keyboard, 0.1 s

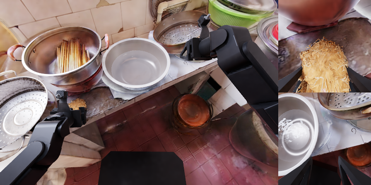R 195 353 378, -30 82 48, 95 21 22, 49. L -262 496 198, -4 74 67, 100 1 5, 66. Base. Camera 520, 0 86 50, 100 0 0

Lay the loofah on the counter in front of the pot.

L> d1 z25
